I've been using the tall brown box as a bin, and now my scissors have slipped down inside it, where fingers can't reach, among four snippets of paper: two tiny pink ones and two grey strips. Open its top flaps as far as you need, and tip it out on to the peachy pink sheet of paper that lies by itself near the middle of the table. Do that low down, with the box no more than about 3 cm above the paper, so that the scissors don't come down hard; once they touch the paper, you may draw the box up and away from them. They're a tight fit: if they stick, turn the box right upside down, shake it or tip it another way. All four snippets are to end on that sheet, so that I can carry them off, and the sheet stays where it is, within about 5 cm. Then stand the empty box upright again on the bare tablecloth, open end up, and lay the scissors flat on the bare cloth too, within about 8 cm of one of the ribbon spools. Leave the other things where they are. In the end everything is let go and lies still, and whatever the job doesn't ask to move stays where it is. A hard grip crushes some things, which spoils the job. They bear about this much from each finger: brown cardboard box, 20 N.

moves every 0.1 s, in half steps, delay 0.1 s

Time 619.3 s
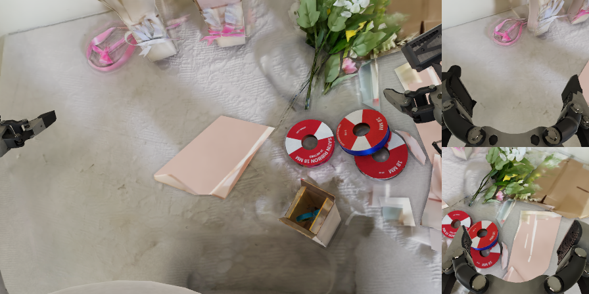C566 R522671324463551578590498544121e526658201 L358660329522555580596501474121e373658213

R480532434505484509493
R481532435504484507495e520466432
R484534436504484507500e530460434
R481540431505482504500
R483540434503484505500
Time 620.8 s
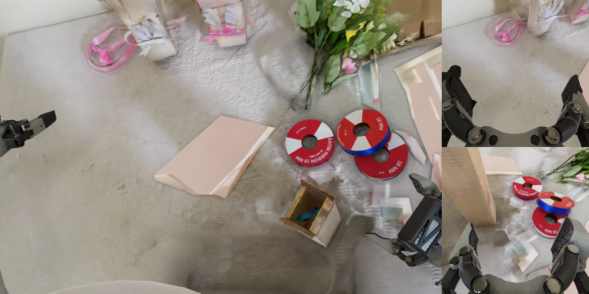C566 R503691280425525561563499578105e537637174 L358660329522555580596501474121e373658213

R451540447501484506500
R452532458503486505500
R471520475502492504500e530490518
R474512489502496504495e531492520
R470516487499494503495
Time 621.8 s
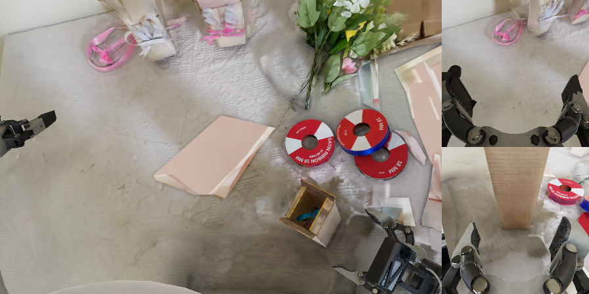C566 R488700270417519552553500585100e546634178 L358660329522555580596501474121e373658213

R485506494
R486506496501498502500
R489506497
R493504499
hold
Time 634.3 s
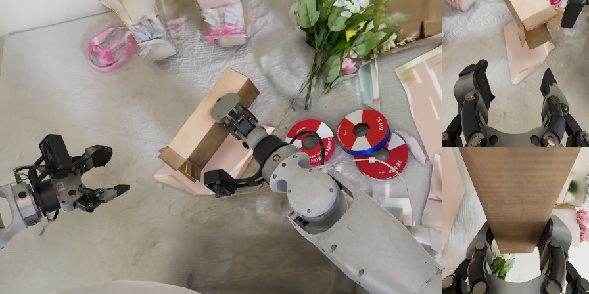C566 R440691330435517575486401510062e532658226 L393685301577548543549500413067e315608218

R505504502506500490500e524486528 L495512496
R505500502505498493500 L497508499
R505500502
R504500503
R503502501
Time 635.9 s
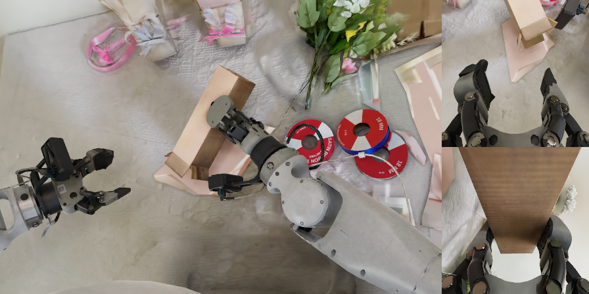C566 R438689330436509576468407484062e536654235 L392687301577547542548500412067e316609218

R486478491533496477500
R483476486532496476500e521448593
R481474485531496474500
R477470483530496472500
R473468480528496471500
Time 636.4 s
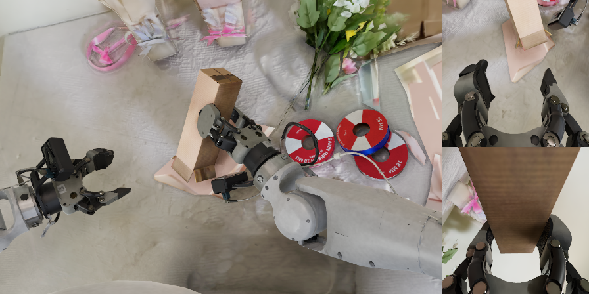C566 R435683327436501577447427457062e540644254 L392687301577547542548500412067e316609218

R471468479528496471500
R468470479528498471500e480460561
R463472474526496472500
R472480481515496485500
R478486485512498489500
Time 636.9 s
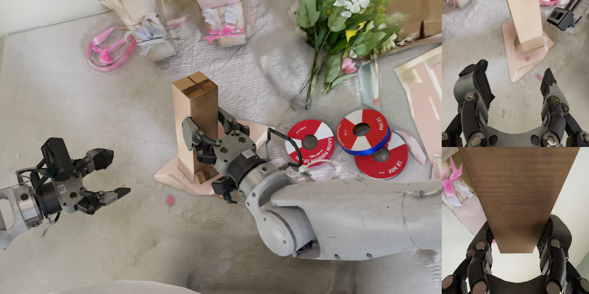C566 R430678322435500576433451444062e537635266 L392687301577547542548500412067e316609218

R480492484514498483500e475478534
R474490482514498483500e471474539
R480488488510498490500
R482492487508496493500
R485494490509498491500
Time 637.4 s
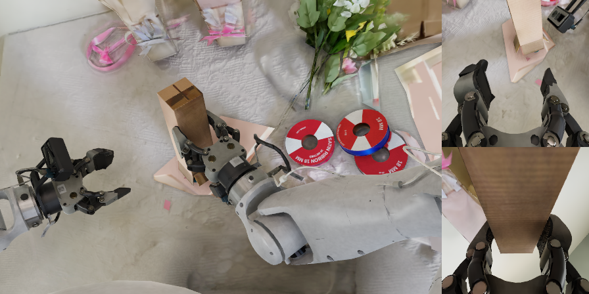C566 R427677320435501576429464440062e533632272 L392687301577547542548500412067e316609218

R483494489510500490500e471478530
R482494487509498491500e466474534
R479492486509496491500
R489494492504498495500
R493498495e490494507
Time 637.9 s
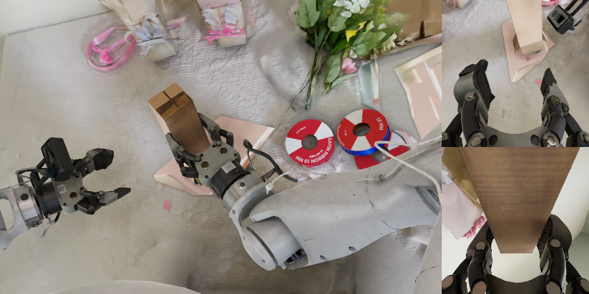C566 R424676318435500576426475437062e528629276 L392687301577547542548500412067e316609218

R496498497
R495496498
R496498497
R496498497
hold
hold
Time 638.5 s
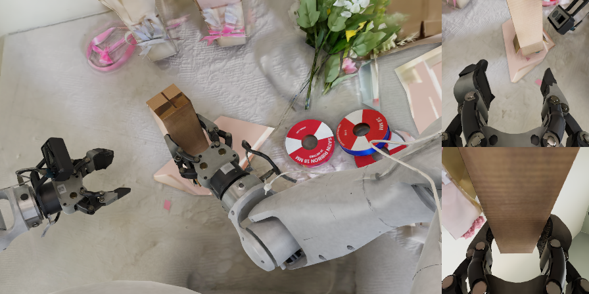C566 R424676318435500576426475437062e527628277 L392687301577547542548500412067e316609218

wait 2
R506494503
R511490508
R528486519496500505500
R540486528495500507500e515454519
R555488539493502508500e518446520
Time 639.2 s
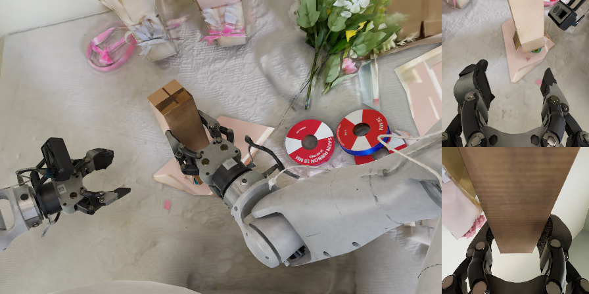C566 R427674319435500576428471437062e530625277 L392687301577547542548500412067e316609218

R557488542495500507500
R562494544494502506500
R565502544494502506500
R565506544494502506500e522468502
R568512545496502505500e514470504
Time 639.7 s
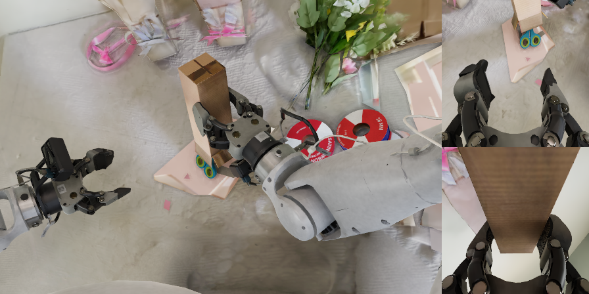C566 R440672328434500575431461440062e536616279 L392687301577547542548500412067e316609218

R541508530
R536510524
R535512522
R532512521
R528508519e495486507
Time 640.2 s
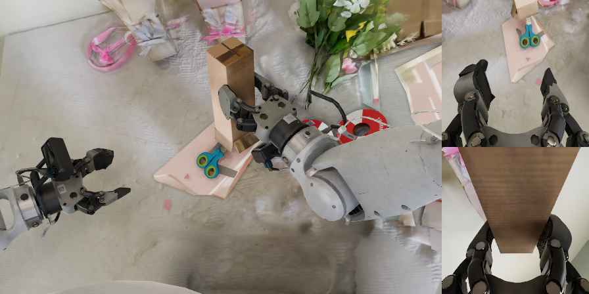C566 R450675335435500576431459440062e539612279 L392687301577547542548500412067e316609218

R526506515e494482510
R519504515
R515500510
R515500510
R512486509
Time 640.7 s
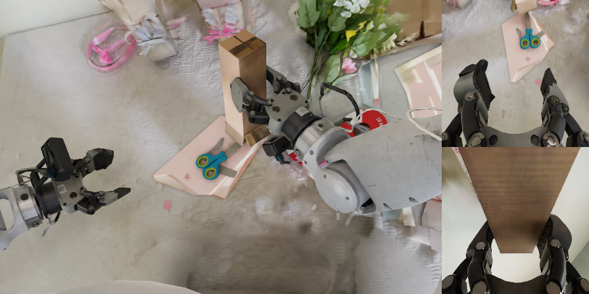C566 R454675338435500576431459440062e538610280 L392687301577547542548500412067e316609218

R511474508
R507480505e503478505
R506494503e496488505
hold
hold
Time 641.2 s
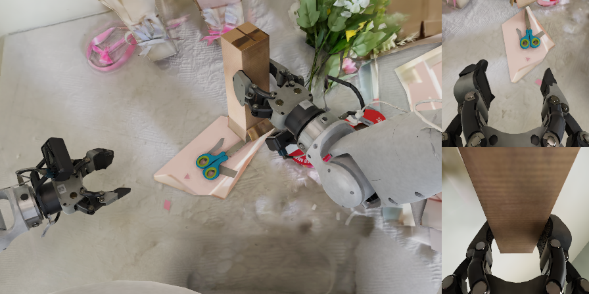C566 R456672339435500576431460440062e540607280 L392687301577547542548500412067e316609218

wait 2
R500500500480500522500
R500500500461500546500
R503502501444502564500
R505504502434502576500
R505500502430502581500
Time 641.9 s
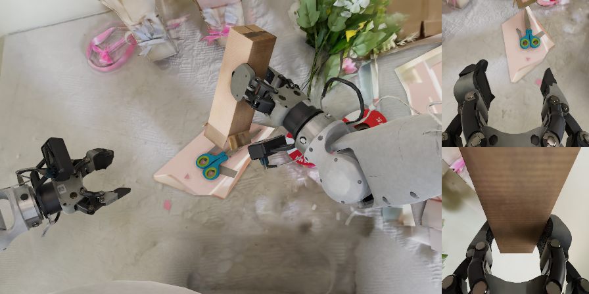C566 R455672339434500575454421460062e542609278 L392687301577547542548500412067e316609218

R505500502428502582500
R505498502431502583500e534534461 L503504496495494503500
R504498500431500583500e540548449 L504510495489488508500
R513500502430504585500 L509514488482484512500
R511496503426504590500 L511518487476480515500
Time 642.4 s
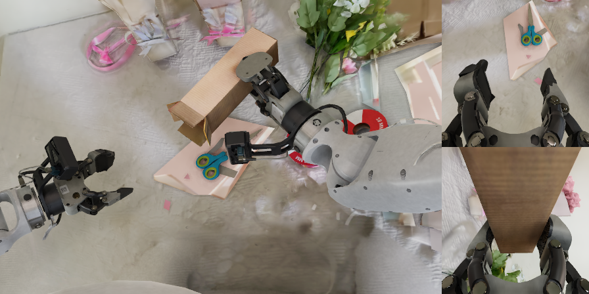C566 R454672338434501575523405521062e549616270 L393689300572553544553497416067e315608217

R517500477444502564500e539542433 L515518485475478516493
R528502451464500538500e547526431 L515516485477478517493
R536514435477498517500 L516512487480482513491
R532516433481496510500 L515508490482486510495
R529514432481496510500 L512508493485486510500
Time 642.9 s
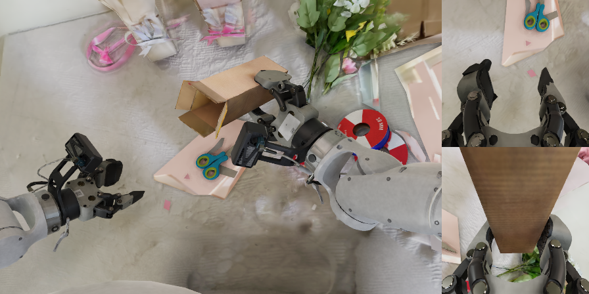C566 R458673329433503574554434552062e558622258 L395694297554572543570490429058e316609218

R520510457488498507500 L510504497491492505500
R519510456488498507500 L512504496491492505500
R523510442482496510500e527494454 L506510494487488509500
R527516428479496511500e532492446 L514508492484486509500
R523510458489500506500 L509504495491492505500
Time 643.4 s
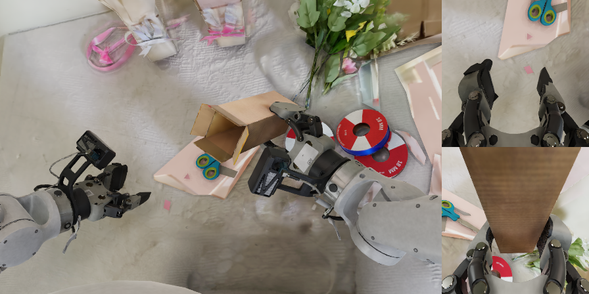C566 R463676315429508570557447563062e564620249 L396697296543581539578488438057e317613219

R520510457489498506500 L512504496491492505493
R521510443484496509500 L506510494487488509493
R528516430478496510500 L514508492485486510495
R520510457488498507500 L509504495491492505500
R522510456488498507500 L512504496491492505500
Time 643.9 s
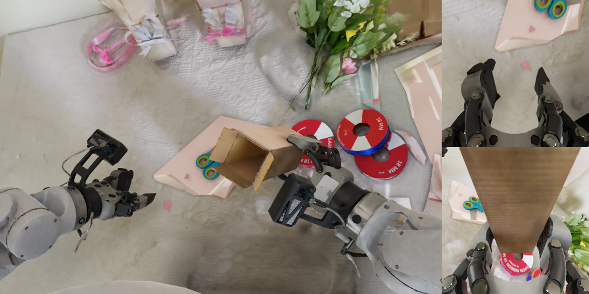C566 R467678301427511567558460571062e569616241 L397699294533588534585488448050e320619223

R523512442484496509500 L504510495485486510500
R529516427480494509500 L512510496485486510500
R519510456487498505500 L507504501492492507500
R520510457488498507500 L508506498492492507493
R521510443483496511500 L504510495487488509493
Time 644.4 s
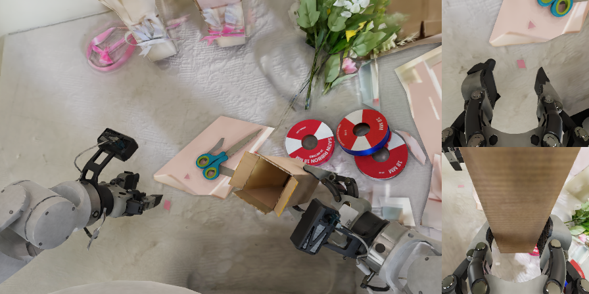C566 R472680288423513562558475577062e572612234 L399701292522594527591491459047e325626227

R527518433480496509500 L508510493486488508500
R527518433481496508500 L507510496487488509500e525528521
R527520433481496510500 L507510496487488509500e526526522
R524520444483498507500 L508506498490488507500
R524534451487498505500 L504508498489488508495
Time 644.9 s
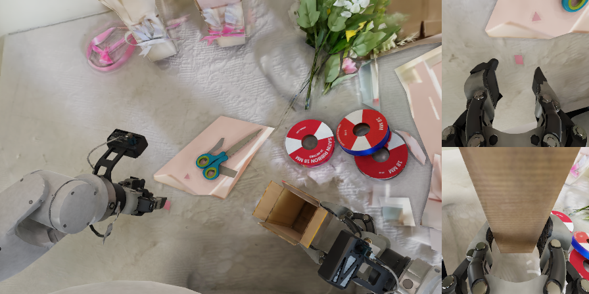C566 R476683273419516557556492582062e574610231 L400704291513598517595493469043e330631232

R521546455488496507500 L506512494487488509495
R513566470490498503500 L508510498487488509495
R503570489e481554506 L507508496487488509500
R497552495e485544501 L505508497489490508500e514494538
R500534496 L505508497490490507500e511490537
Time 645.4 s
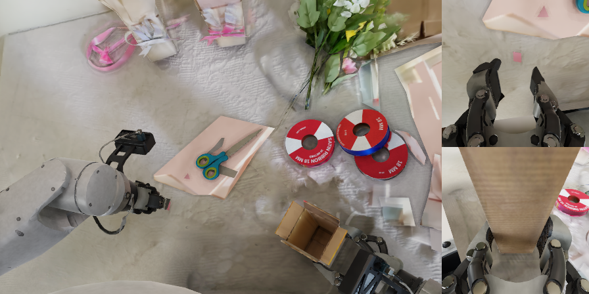C566 R480696267418517555556500583062e572616231 L402707289503600506598498481037e335634239

R501518497 L501504502496496505500
R500512500
R500504500500500500530
R500502500500500500530
R503500501500500500521
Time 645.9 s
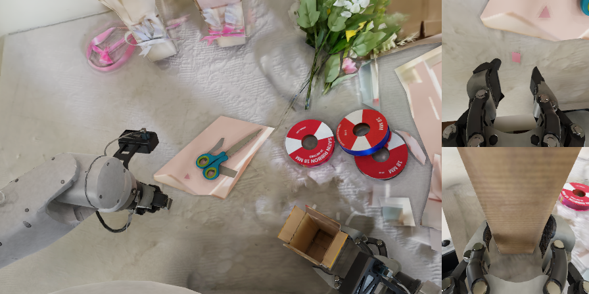C566 R479700266418517555555500583079e570619232 L402707289500600504599500483037e337633243

R503500501500500500505
hold
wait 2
R514498492
R525496484
R537478476 Le494484515
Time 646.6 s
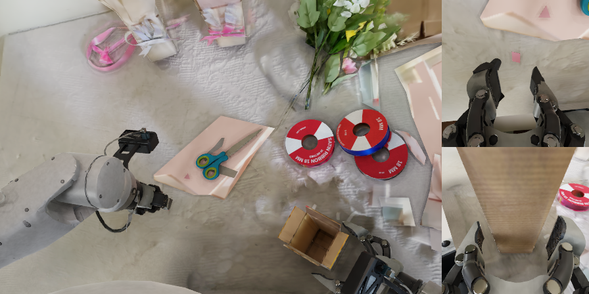C566 R481699265418517555556500583091e571617231 L402707289501600503599500483037e336632243

R539464472 Le492482515
R537460476 L495498503
R522476486
R517478489
R514476488
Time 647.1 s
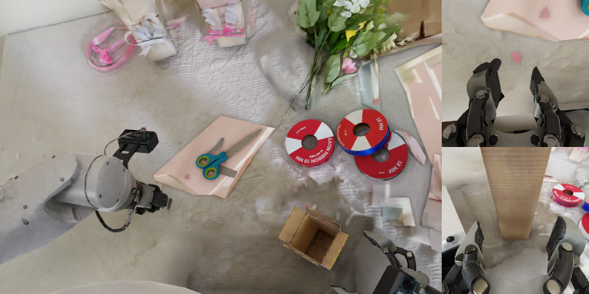C566 R488692261418517555556500583091e574609227 L402707289500600503599500483037e336631245

R515478490
R511480492 Le496486514
R510482493 Le496486514
R509486495
R507488496
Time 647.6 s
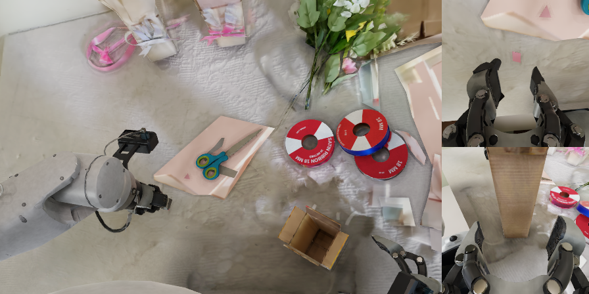C566 R491687259418517555556500583091e576604225 L402707289500600503599500483037e335629246

R506488494
R508486493
R506490494
R503496496
Le498492508
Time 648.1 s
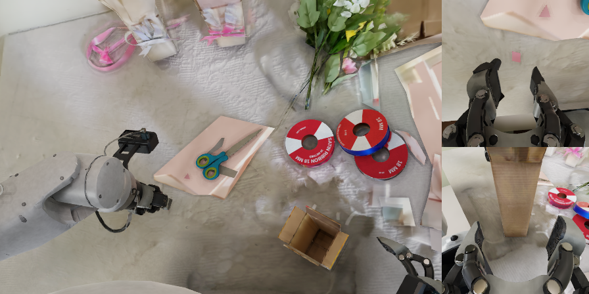C566 R493685258418517555556500583091e576601223 L402707289501600503599500483037e335629246

Le499492507
hold
hold
hold
hold
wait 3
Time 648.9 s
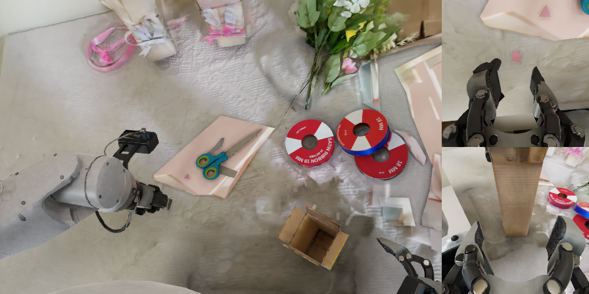C566 R493685257418517555555500583091e576601223 L402707289501600503599500483037e335628247

L501516502
L501534502
L501544497
L500544496
L500530496
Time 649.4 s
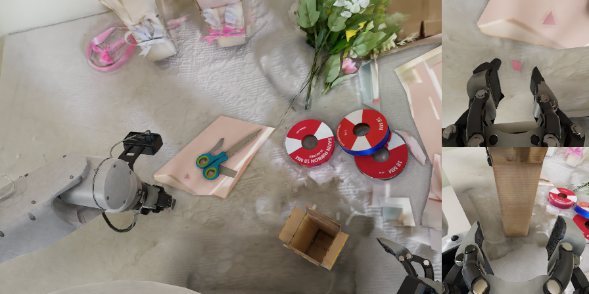C566 R493685257418517555555500583091e576601223 L402713290501600504599500483037e336630247

L500518496
L501508497
L502506499
L500504500500500500464
L499502498500500500464
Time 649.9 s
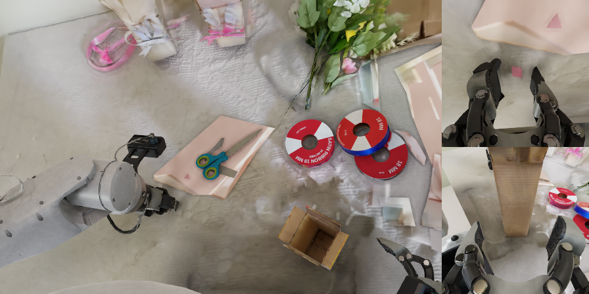C566 R493685257418517555555500583091e576601223 L402716289500600504599500484030e337631246

L501502497500500500477
L501502497500500500491
L500502500500500500491
L500502500500500500491
L500490500
L500480500
L500464500
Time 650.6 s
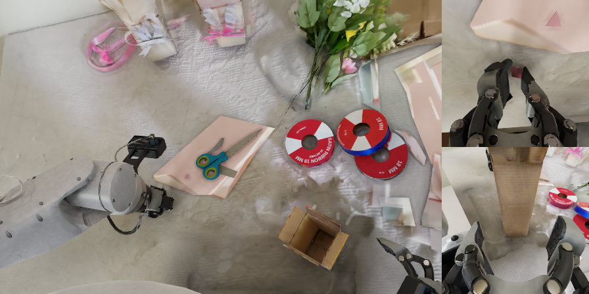C566 R493685257418517555555500583091e576601223 L402715288501600503599500483011e337631246

L499454503
L499468507
L499486507
L499496503
hold
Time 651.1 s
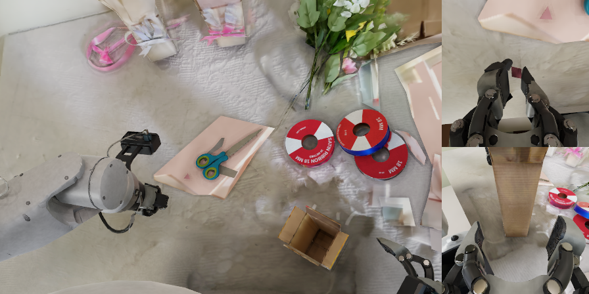C566 R493685257418517555555500583091e576601223 L402709289501600504599500483011e336629247

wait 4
L505500513500508500491
L511500528500516500491
L516500546500524500491
L521502555500528500491
L522502561501530502491
L521502559501530502491
